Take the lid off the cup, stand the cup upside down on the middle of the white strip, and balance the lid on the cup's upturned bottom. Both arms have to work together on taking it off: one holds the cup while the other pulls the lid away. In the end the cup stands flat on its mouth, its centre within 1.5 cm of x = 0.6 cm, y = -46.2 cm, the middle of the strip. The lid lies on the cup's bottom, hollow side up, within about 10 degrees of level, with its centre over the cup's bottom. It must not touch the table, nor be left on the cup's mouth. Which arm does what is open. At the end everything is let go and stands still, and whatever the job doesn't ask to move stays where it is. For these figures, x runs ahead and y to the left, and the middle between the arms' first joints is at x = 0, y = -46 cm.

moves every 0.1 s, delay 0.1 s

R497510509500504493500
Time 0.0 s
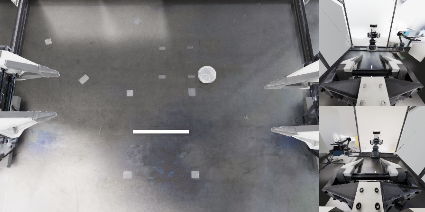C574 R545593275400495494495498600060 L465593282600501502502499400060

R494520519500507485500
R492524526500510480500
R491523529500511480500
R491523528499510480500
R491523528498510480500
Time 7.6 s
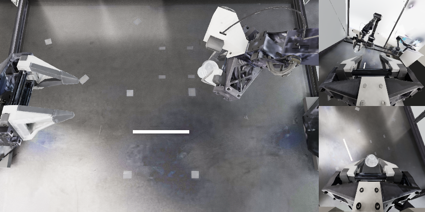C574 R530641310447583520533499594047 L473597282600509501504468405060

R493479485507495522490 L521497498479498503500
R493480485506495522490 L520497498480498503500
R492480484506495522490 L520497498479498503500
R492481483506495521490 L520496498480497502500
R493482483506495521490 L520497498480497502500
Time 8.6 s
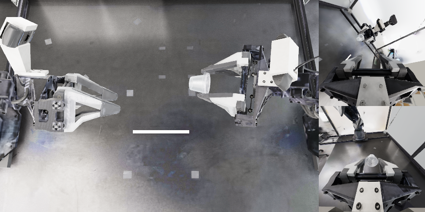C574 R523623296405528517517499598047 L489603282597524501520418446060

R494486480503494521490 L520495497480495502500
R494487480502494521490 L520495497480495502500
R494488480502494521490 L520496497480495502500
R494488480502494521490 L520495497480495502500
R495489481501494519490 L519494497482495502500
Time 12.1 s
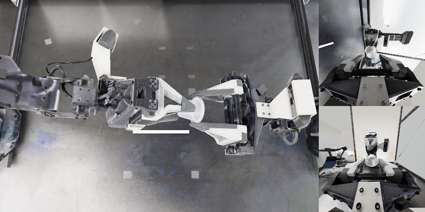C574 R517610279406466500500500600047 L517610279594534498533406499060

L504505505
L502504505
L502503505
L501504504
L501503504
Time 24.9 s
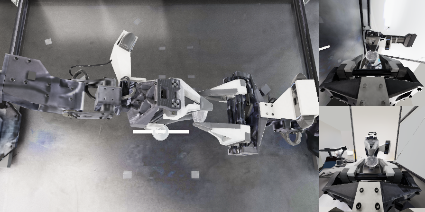C574 R519610279406467501501500600047 L524613281594533500533406500058

R496501498
R497500498
R497499498
R498499499
R498499498
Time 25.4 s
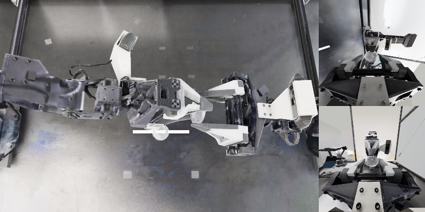C574 R518611279406467500500500600047 L524613281594533500533406500058

R498498499 L500501500500500500480
R498498499 L499501499500501500480
R498498499 L499501500500500500488
R499498499 L500500500500500500492
R499498499 L500500500500500500492
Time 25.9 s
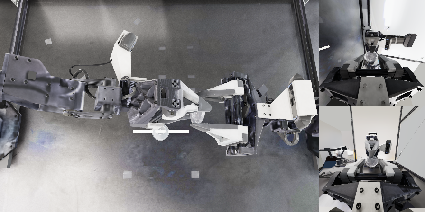C574 R518611279406467500500500600047 L524613281594533500533406500047

R499498499 L499501500500500500492
R499498499
R499498498
R499498499
R499498499
R499498499
R499498499
R499498499
R499498499
R499498499499500500514
R499498499499500500513
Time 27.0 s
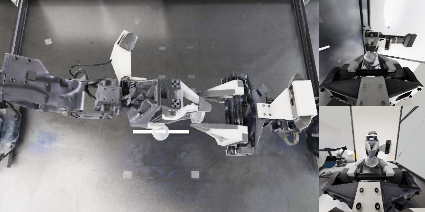C574 R518611279406467500500500600048 L524613281594533500533406499047

R499499499500499500509
hold
hold
hold
R508501501 L487500500500500507490
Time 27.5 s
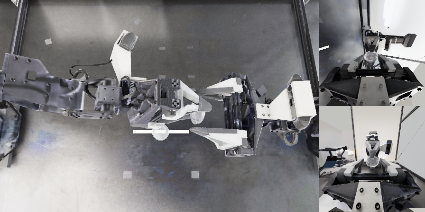C574 R517611278406467499499500600059 L525613281594533500533406500047

R515504501 L475500500500500512490
R524506501 L469504500500500518490
R528505501500500498500 L469509501500500520490
R530504501500500495500 L474520502500500522490
R530503502500501492500 L479523502500499522490
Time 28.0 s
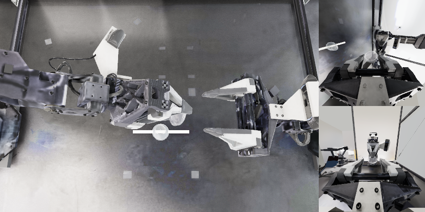C574 R525611278406467499499500600059 L514618281584554500554416500047

R529503502500501490500 L485525501500499522490
R529503502500501489500 L489527501500499523490
R525503501500500490500 L493531500500500523490
R521505501500500490500 L495532500500500523490
R513507501500500493500 L496531500500499523490
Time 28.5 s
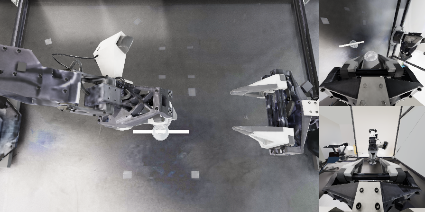C574 R536609278402478500500500600059 L507632281560580500580440500047

R506507501500500496500 L497532500500499523490
R502507502500501497500 L497532500500499523490
R501507502 L498531500500499523490
R500508502 L498530500500499522490
R500508501 L499526500500499519490
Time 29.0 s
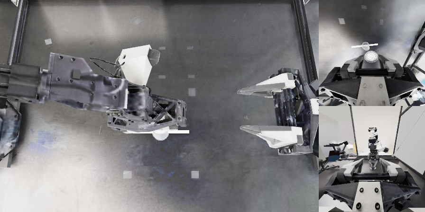C574 R539609279402481500500500600059 L505647281528596500596472500047

R500506500 L499519499500499515490
R500504500 L500515500500499511490
L501512500500499508490
L501509500500499506490
L501506499500499504490
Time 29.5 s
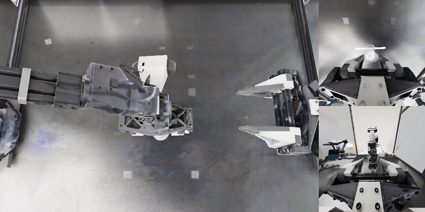C574 R539611279402483500500500600059 L504657281509600500600491500047

L501505500500499504490
L501505500500499504490
L501504499500499503490
L501505499500499503490
hold
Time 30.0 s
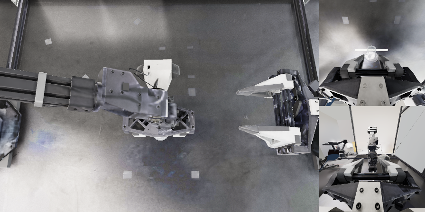C574 R539611279401483500500500600059 L503661281503600500600497500047

L501498499
L502496500
L502496500
L502497500
L501497500
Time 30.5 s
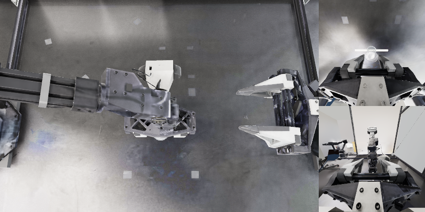C574 R539611279402483500500500600059 L504662281501600500600499500047

hold
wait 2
L500504501
L499508502
L499509501
L497507502
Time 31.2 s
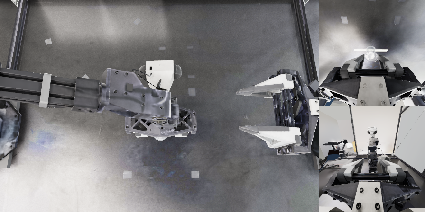C574 R539611279402483500500500600059 L504662281502600500600498501047

L496505501
L495505501
L496505501
L495505501
L497504501500500501514
L498503501500500501513
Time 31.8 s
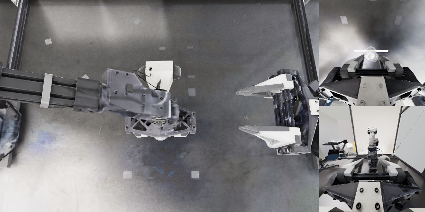C574 R539611279402483500500500600059 L504663282502600500600498501048

L499501500500500500510
hold
hold
hold
hold
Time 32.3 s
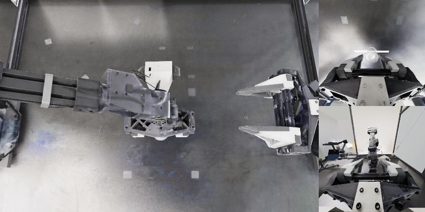C574 R539611279402483500500500600059 L503664282501600500600499501059

L500492499500500498500
L501482500500500496500
L501470500500500493500
L503461500500500490500
L503453500500500487500
L502450499500500486500
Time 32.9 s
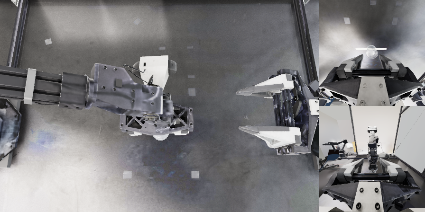C574 R539611279402483500500500600059 L503656282508600500600492501059

L503463500500500490500
L502480500500500495500
L501492500
L500494499
L501494499
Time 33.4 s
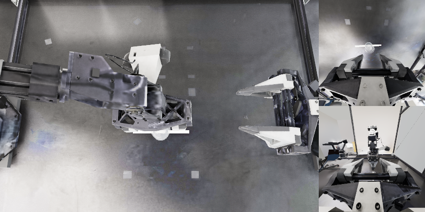C574 R539611279402483500500500600059 L504646282517599500599483501059

L501494499
L501495499
L501497500
L500498499
hold
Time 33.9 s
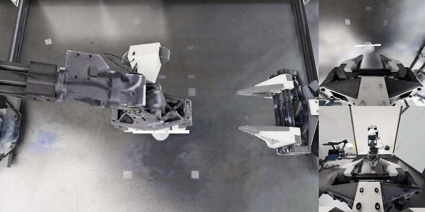C574 R539611279402483500500500600059 L504645282518598500598482501059

hold
hold
hold
hold
hold
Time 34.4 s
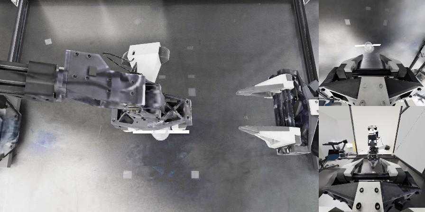C574 R539611279402483500500500600059 L504645282518598500598482501059

hold
hold
hold
hold
hold
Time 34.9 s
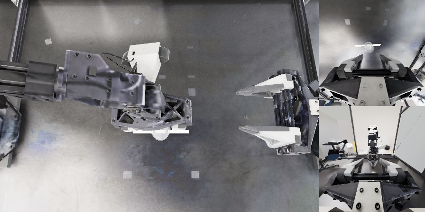C574 R539611279402483500500500600059 L504645282518598500598482501059

hold
hold
hold
hold
hold
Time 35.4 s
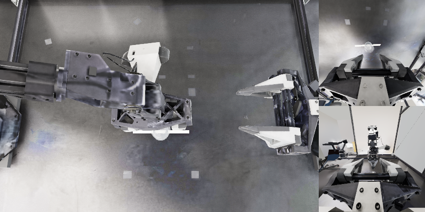C574 R539611279402483500500500600059 L504645282518598500598482501059

done
